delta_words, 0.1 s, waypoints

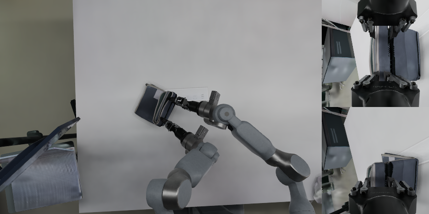R 47 1320 135, -74 61 28, 56 79 -27, 41. L 5 1315 45, -60 60 52, 55 79 -27, 14. Camera 1484, 0 100 8, 100 0 0

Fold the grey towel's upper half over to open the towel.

R right 0 tipaway 0 close 6 L tipaway 0 close 14
